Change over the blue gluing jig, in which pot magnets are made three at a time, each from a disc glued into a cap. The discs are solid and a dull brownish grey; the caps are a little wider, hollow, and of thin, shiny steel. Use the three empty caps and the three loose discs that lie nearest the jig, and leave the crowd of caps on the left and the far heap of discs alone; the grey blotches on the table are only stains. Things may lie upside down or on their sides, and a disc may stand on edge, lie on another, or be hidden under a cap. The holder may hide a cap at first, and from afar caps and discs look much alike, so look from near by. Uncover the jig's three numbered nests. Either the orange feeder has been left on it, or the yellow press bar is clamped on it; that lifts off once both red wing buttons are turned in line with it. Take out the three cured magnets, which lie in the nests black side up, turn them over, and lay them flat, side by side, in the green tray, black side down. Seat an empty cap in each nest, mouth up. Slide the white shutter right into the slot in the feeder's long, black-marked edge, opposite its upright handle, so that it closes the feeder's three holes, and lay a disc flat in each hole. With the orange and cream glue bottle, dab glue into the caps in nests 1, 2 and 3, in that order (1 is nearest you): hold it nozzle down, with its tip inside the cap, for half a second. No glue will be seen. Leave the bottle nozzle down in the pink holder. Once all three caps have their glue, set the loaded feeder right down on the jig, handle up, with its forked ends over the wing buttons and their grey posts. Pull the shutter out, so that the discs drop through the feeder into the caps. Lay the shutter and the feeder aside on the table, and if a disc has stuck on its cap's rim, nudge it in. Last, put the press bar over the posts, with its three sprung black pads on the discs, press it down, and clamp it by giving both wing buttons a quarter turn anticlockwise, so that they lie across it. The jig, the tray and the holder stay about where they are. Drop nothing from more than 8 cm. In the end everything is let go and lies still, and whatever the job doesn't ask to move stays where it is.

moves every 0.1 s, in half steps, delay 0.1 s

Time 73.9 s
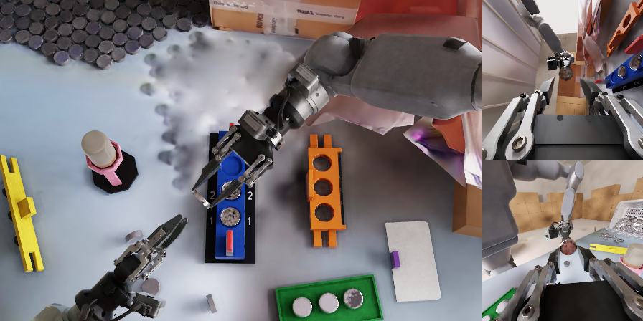C570 R482697304431516430429496570037e595631315 L475699298570485570507599514052e377633232

L528490527
L529490525
L523494522
L521494517e511504530
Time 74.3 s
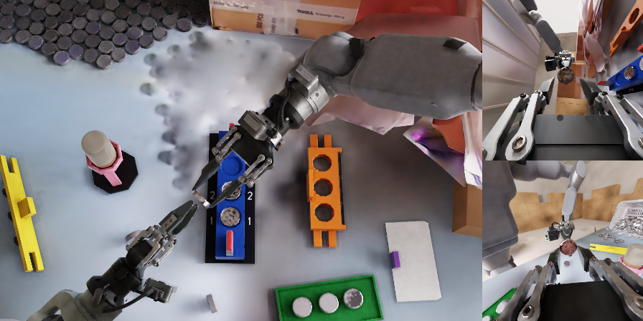C570 R482697303431516430429496570037e595631315 L480697304570485570507599514052e379634237

L513496507e507502522
L506496499
hold
hold
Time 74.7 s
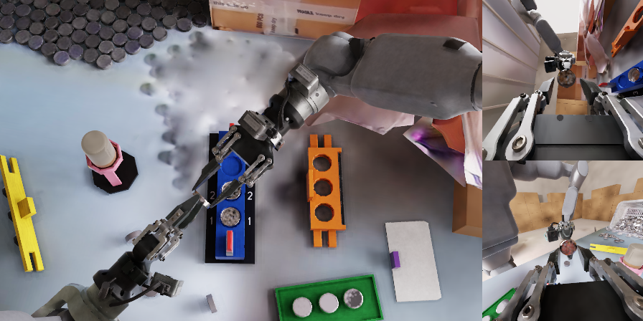C570 R482697303431516430429496570037e595631315 L482697305570485570507599515052e380634240

hold
L502500500500500498460
L502500500500500498460
L502502500500500500460
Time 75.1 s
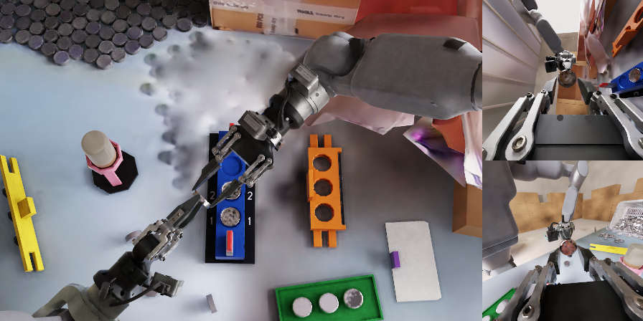C570 R482697303431516430428496570037e595631315 L482697305570484570508599515037e380634241

L500500500500500500464
L500500500500500500464
L500500500500500500464
R500500500500500500516
R500500500500500500516
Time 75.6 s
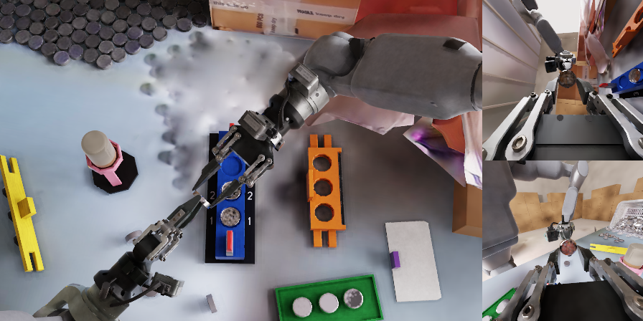C570 R482697303431516430428496570038e595631315 L482697305570484570508599515037e380634241

R500500500500500500514
R500500500500500500506
hold
hold
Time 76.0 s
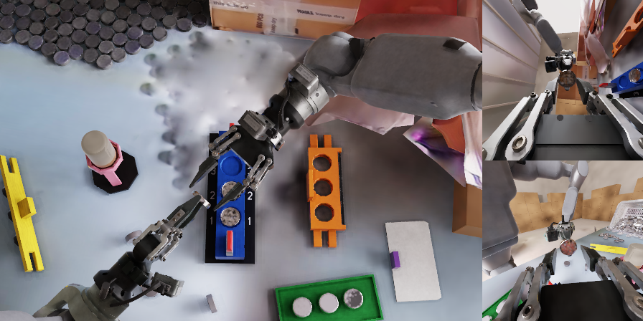C570 R482697303431516430428496570052e595631315 L482697305570484570508599515037e380634241

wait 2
R517496514
R532492530
R551516520514488493500 L488504489
R564540499528474484500 L475508475498500501490
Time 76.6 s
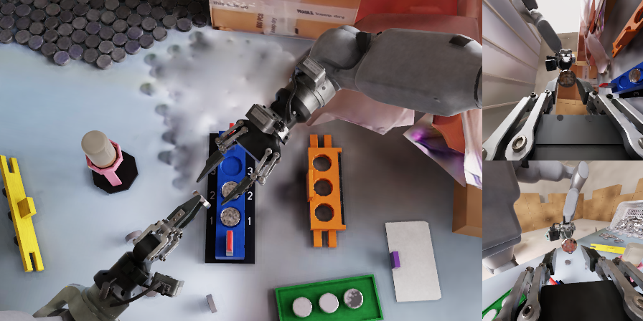C570 R488698306434520428425495566052e596630315 L482696305570483569509598515037e379632239

R567550479538466480500e498468501 L484526496483502521490
R565554470540462479500e498464501 L505536524468504538490
R562548466537460482500 L517520539467504543490
R565546468539458485500 L521520540465506543490
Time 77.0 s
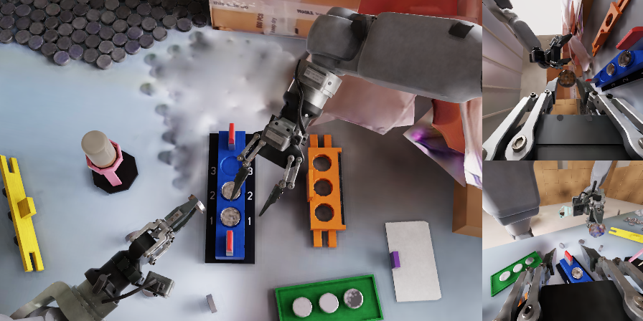C570 R502710301460550423409491541052e595623315 L480706307571515569485599495037e379621237

R569546469538456487500 L526520539464508545490
R570542474536454488500 L525520541466508545490
R569538478535452492500 L527520540466508545490
R571536480534452496500 L527522542466508545490
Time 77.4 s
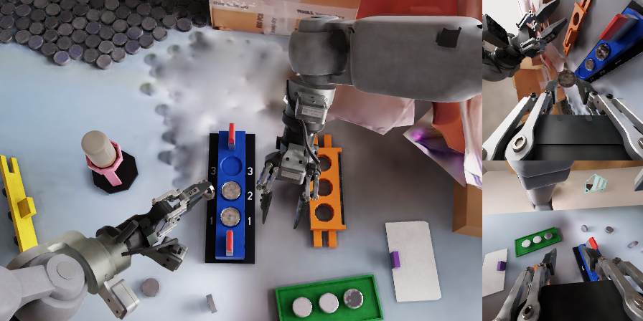C570 R516719297486570430401492512052e593616315 L483713314563552558457585471037e385604244

R570534482529450499500 L528520544466508545490e583428592
R570532482527448500500 L524524547466508545490e598440598
R568528483526448502500 L526522554466508545490
R564524483524446504500 L521524557466508547490
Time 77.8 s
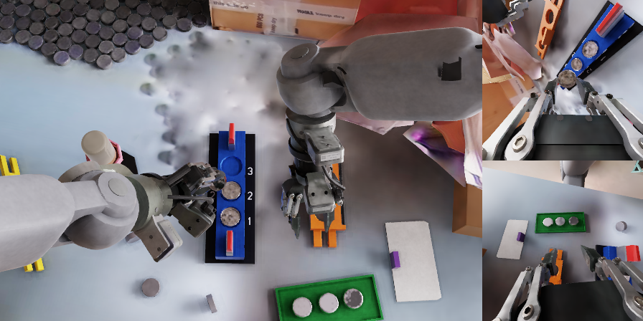C570 R531728295511585449404496473052e595613314 L487720320542584535430554453037e403590263

R561522484519444505500 L522524561468508546490
R559520479520446503500 L520526562468506546490e622526591
R531512481510470502500 L514516545484502525490e555540552
R508500483495490503500e343312493 L514500528
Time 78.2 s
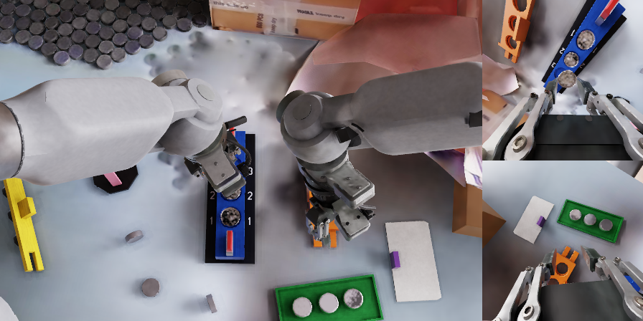C570 R543732293525592470422501438052e596610312 L492726330513599510416516449037e430590283

R527508498499472504500e322290488 L502520517488500516490
R582508520513446499500e370330477 L510540527476504529490e572568559
R610508514515434497500e441400473 L517542531488502518490e536580546
R594506488509438498500 L509540521
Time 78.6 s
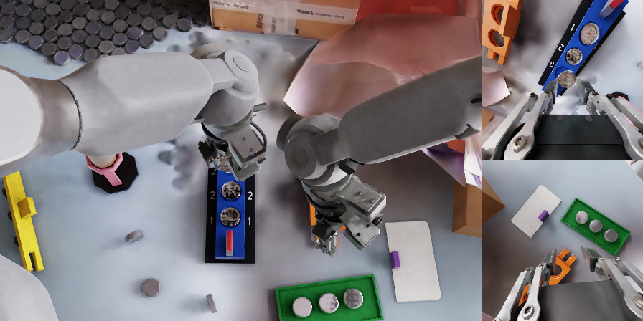C570 R547735293526594479439499421052e583593311 L492731332500600500414500449037e436597289

R568512475502442500500 L501522502
R558512471497442503500e501490494 L500508500e477536503
R558512471496444501500e489482493 L500500502e471538501
R559510475496448499500 L507502498
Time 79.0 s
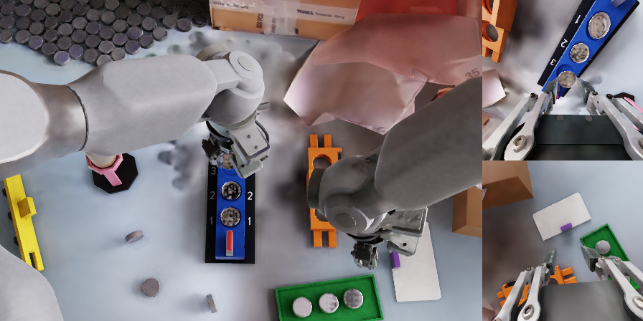C570 R560738291530595495480502402052e583589309 L492735334499600500414500448037e434605291

R542508479496464499500 L506500501
R529504480498480500500e454474495 Le484526500
R515502489500490500500e450474494 Le484526500
R515496499 L504500499
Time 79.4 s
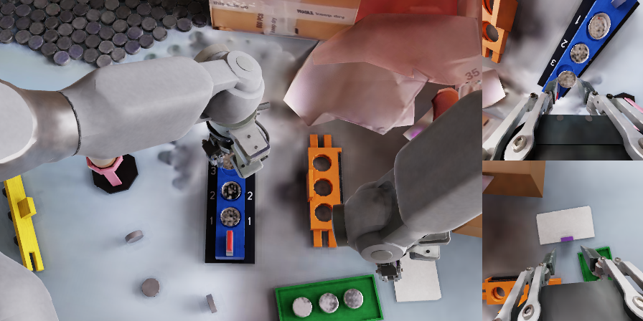C570 R567739287530595502504500400052e579586309 L492735334500600500414500448037e431609291

R506498501
hold
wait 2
R508516500498500500494 L500510500
R513534499498498501494 L500520500
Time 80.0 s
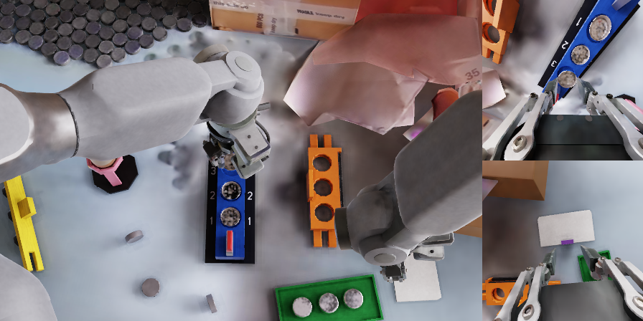C570 R568740288531595502505501400052e576585309 L493735334500600500414500448037e430611291

R516542500500500500495e453524517 L500524498
R517542498e444524517 L499522498e489540503
R518532502 L500516500e485544501
R513526499 L505516497
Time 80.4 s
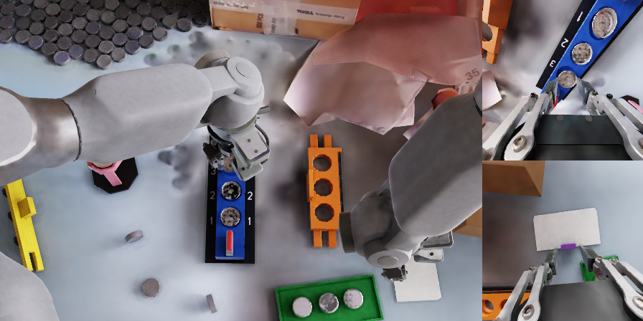C570 R570747288530595502505500400047e571590312 L492739334499600501414500448037e429614292

R506516499 L504508499
R502506500
hold
hold
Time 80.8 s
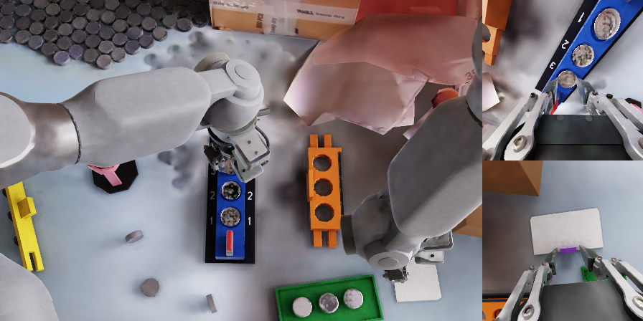C570 R571749288531595502505500400047e570593313 L493740334500600500414500448037e429617292

hold
R500502502500498500460 L500500500498500501514
R500500500500498500460 L500500500498500501514
R500500498500500500463 L502500500500500500511
R502500499500500500471 L500500498500502500505e492512498
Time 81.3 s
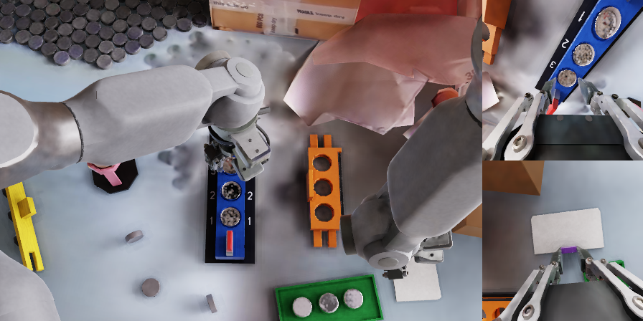C570 R571750288531595502506500400030e570592312 L492740334499600500415499448048e429618292

R502478499498500500471 Le488518497
R500454498498500500471 L503502495
R499448504 L503500497
R499454504e497442468
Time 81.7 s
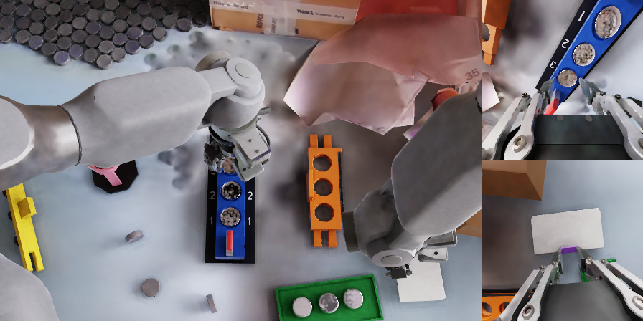C570 R571743288531595501506499400030e570587310 L493740334499600500414499448049e427620291

R500474502e493464480 Le490514498
R501490502 Le490514498
L503502497
hold
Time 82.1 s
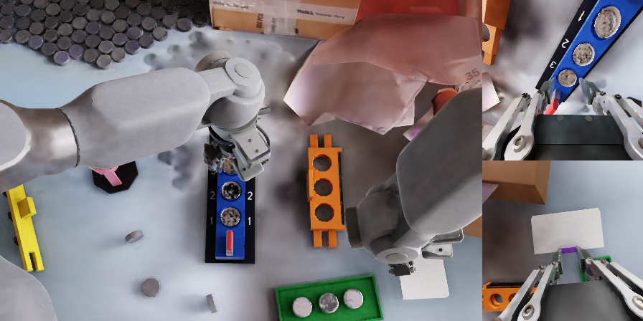C570 R571740288531595502506500400030e570581307 L493740334499600500414499449049e427621291

hold
hold
L500500498500500500460
L500500498500500500460
L500500498500500500461
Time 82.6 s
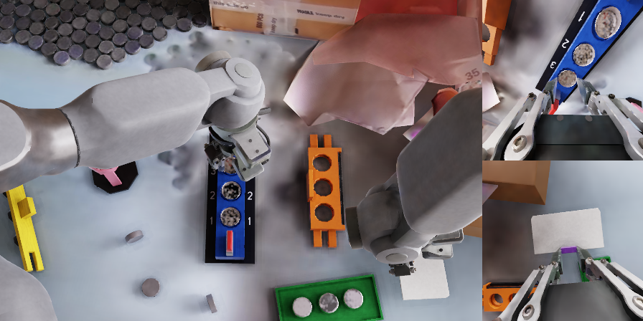C570 R571740288531595502506500400030e570581307 L493740334499600500414499449038e427622291

L500500498500500500464
L500500498500500500464
L500500498500500500464
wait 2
L502500500
L504502501
hold
Le496510499
Le494510499
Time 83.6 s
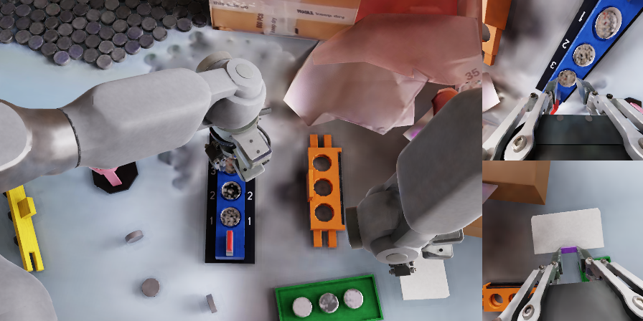C570 R571740288531595501506500400030e570581307 L493740334499600500414499449037e427622291

hold
hold
hold
L502500499499500498515
L502500499500500498515
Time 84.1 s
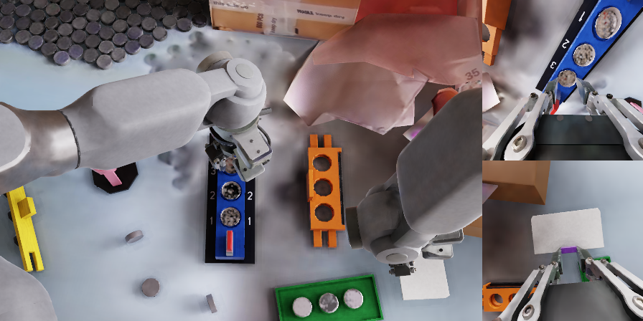C570 R571740288531595501506500400030e570581307 L493740334499600500414499448037e426623291

L502500500500500500513
L500500500500500500505
L498500501e496508499
L498498501
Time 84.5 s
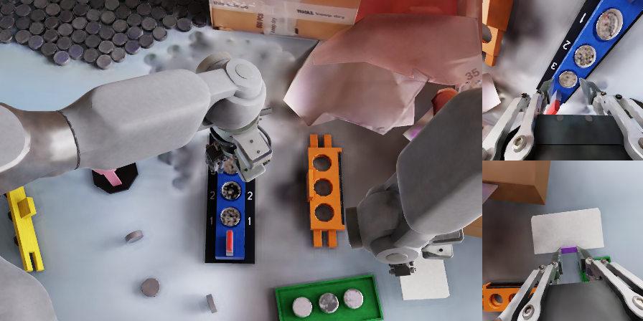C570 R571740288531595501506500400030e570581307 L493741334500600500414500448050e426623291

hold
hold
hold
hold
R498498501500514500490 L500476500500500502522
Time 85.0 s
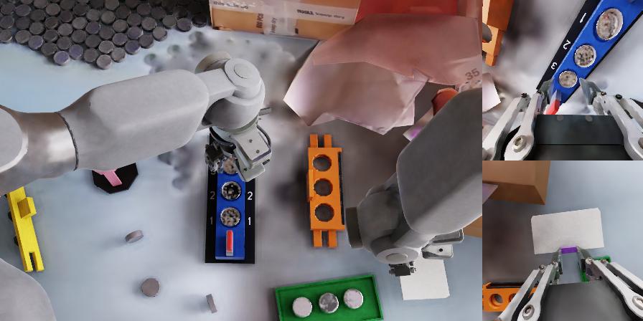C570 R571740288531595501506500400030e571581307 L493740334500600500414500448050e425623291

R495496505500526500490 L500452500500500500522
R488494516502544500490 L523454499498484491516
R484494517502558500490 L539470493491468486505
R482494522504562501490e509486490 L555492485487456478500
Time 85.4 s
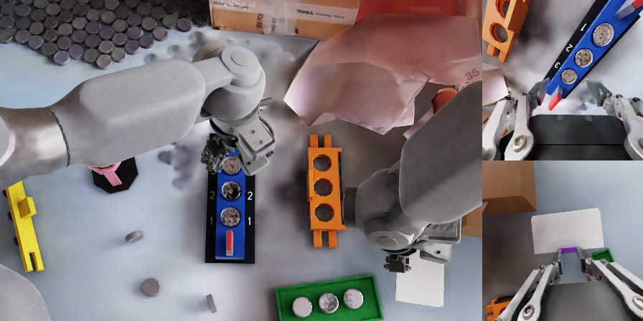C570 R571739287531595493480499402030e573580306 L496733333504600497419501442071e424622290

R482494524504562501490e500484490 L561504488488448474500e480554491
R491494529502560499490 L563512484486446474500e478562489
R495496528502560500490 L568512482484446473500
R500496527502562500490 L566510483486446474500
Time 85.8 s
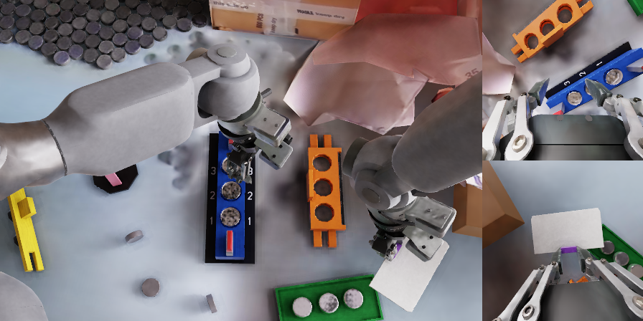C570 R567737290523595479434499425030e576578304 L511734329526596493452506413072e420633288

R500496525502562499490e514492493 L566510481486448474500
R504498528502562499490e508492494 L565510477485452476500e483540484
R508500529502562499490 L563508478485452476500e485534484
R509500529502562499490 L538508487489468485500
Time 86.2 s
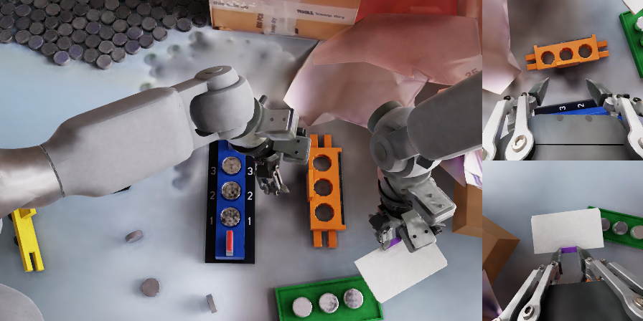C570 R567737294511595470407500463030e580577303 L525735327546589498489503401072e416642285

R509500529502562499490 L524508485492480490500
R511500530500562500490 L514502495497490495500e500486502
R514500528500562500490 L503500495e503462511
R514502528500562498490 L495502503
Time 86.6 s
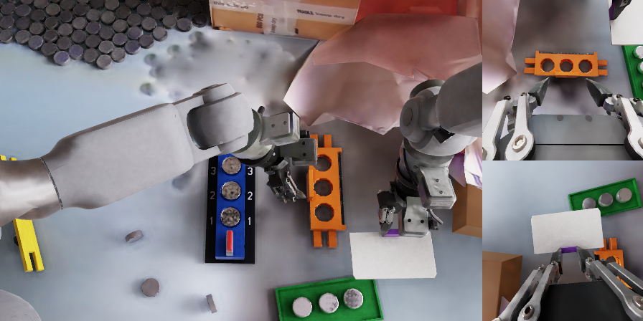C570 R567737299497595468400499509030e585577302 L528736325550586498498499400072e415643284

R514502528500562498490 L496502499
R514502528502562499490 L499502498e508466510
R514502528502562499490 Le511456513
R514502528500562500490 L495504503
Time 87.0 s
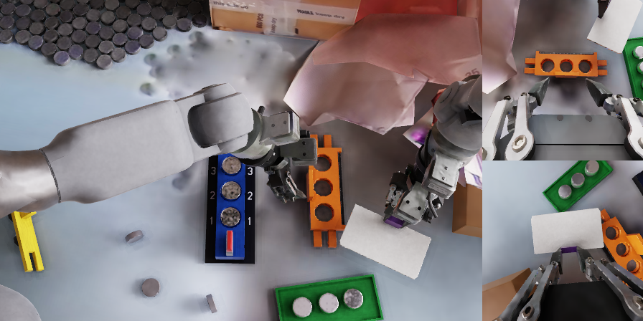C570 R568737304484595474415500553030e590577300 L528736325550586498498499400072e417638285

R514502528500562500490 L496504499
R515504530500562498490 Le510468509
R513504532498562500490e547508485 Le512462511
R512506534498562500490e549510485 L493502502
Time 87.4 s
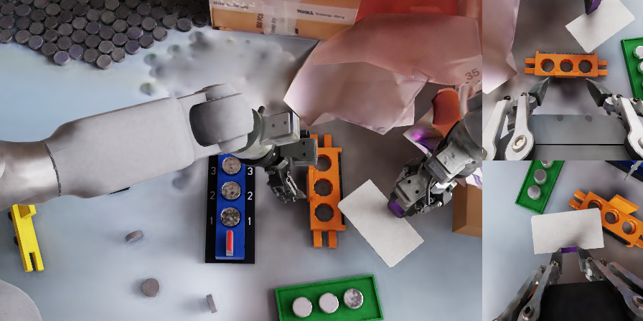C570 R570738310474595483448501585030e597578298 L528736325550586499498499400072e418633287

R509508539502562500490 L496502499
R509514541502558500490
R508520543500556500490 Le509476506
R505526538499540498490 Le511474507
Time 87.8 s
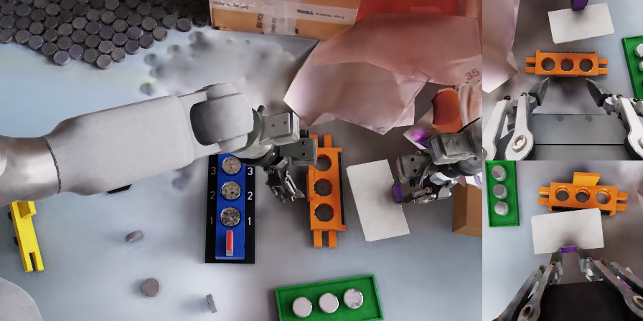C570 R572740319470595497491500600030e603580297 L528736325551586498498499400072e419631287

R499526531500524498490 L496502501
R496516517500510498490 L498504500
R497506503
hold
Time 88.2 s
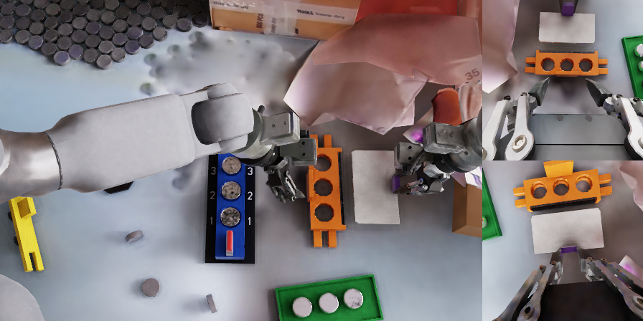C570 R573743323471596500501500600030e605583298 L528736325550587498498500400072e420629288

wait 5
L506516499
L515532497
L518540494
L517538496
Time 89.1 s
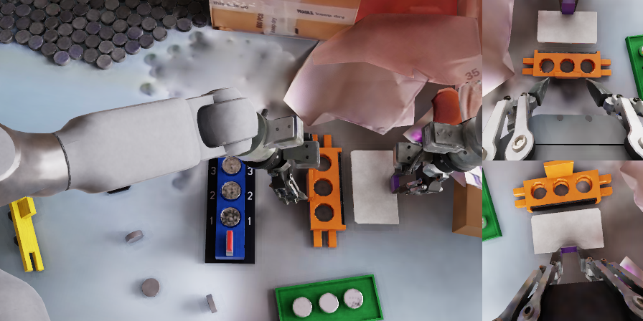C570 R572743323471596500501500600030e604583298 L530741324550587498498500400072e423631289

L515530499e522508510
L511524498e520502509
L502514500
L499504504
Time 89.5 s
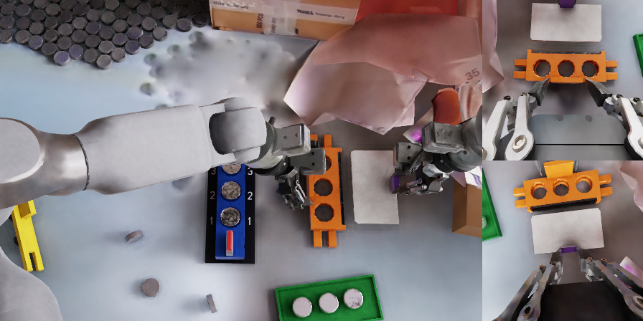C570 R572743323471596500501500600030e604583298 L533745324550587498498499400072e426633291

hold
hold
hold
hold
R498506500 L500500498500500500460
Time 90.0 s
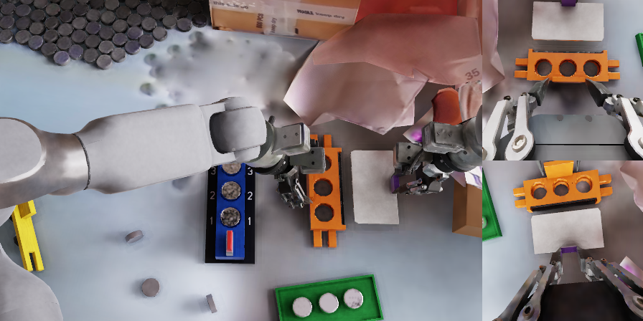C570 R572743323471596500501500600030e604584298 L533746325550587499498500400072e426633291

R496510501 L500500498500500500460
R496512501 L500500498500500500460
R496512501500498502490 L500500498500500500460
R496508499 L500500498500500500460
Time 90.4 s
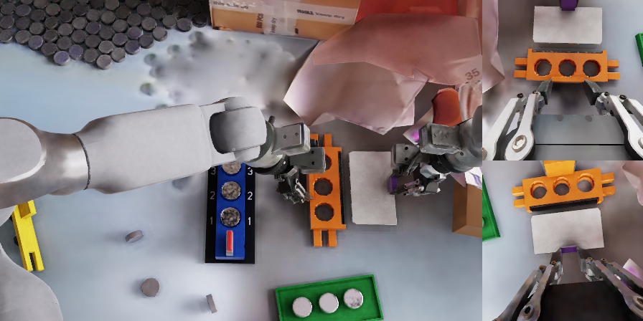C570 R572746323471596499500501600030e604585299 L533746325550587499498500400056e426633291

L500500498500500500460
hold
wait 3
R494500499502500500507
R486502497503502503500
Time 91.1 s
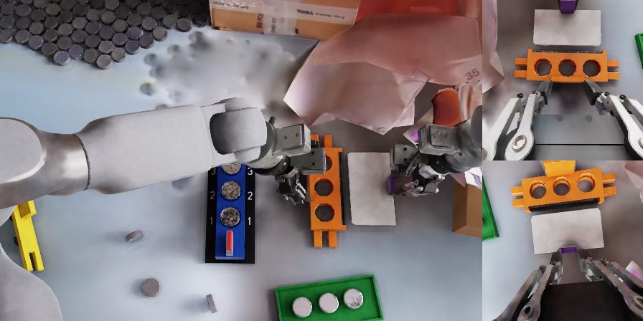C570 R571746324471596500500500600030e604586300 L533746324550587499498500400056e426633291

R483502496
R483502496
R484502498
R488502499
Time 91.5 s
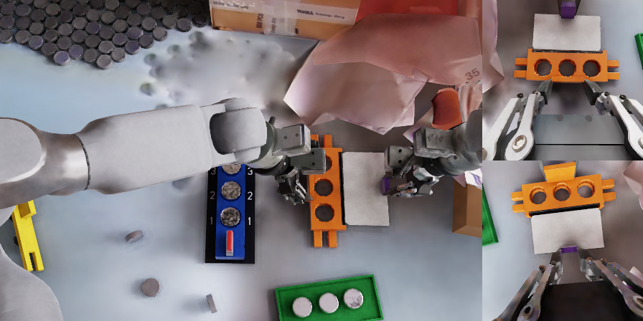C570 R568746323469595501501499600030e604586300 L533746324550587499498500400056e426633291

R492504500
R494506501
R490504500
R485500501
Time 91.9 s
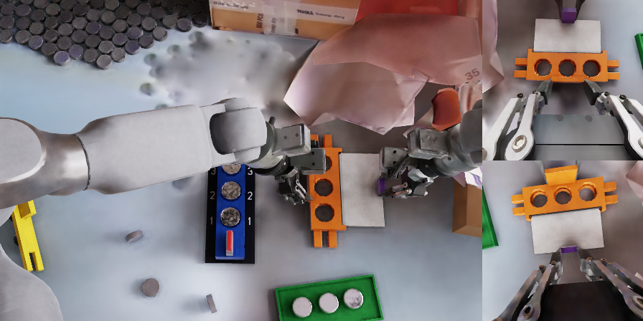C570 R566747323469595501501499600030e603587301 L533746324550587499498500400056e426633291

R467498500
R451498500
R442496500
R445496499
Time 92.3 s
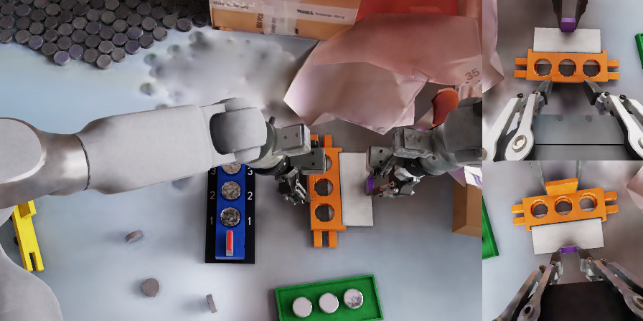C570 R559747323470595501501499600030e600587303 L533746324550587499498500400056e426633291

R457498500
R469498501
R484498500
R492500500
